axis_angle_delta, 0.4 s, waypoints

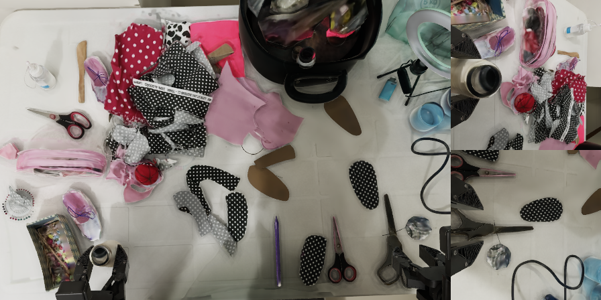R 145 -361 115, 38 -3 -92, -5 -100 1, 43. L 221 239 104, 74 -6 -67, -9 -100 0, 49. Camera 224 0 1029, 18 -2 -98, -12 -99 0

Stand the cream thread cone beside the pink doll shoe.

right position: 0.0 0.0 0.0; gripper: 4.4
left position: -0.5 -0.1 -4.0; rotation: -0.64 0.60 0.48 0.3; gripper: 3.3
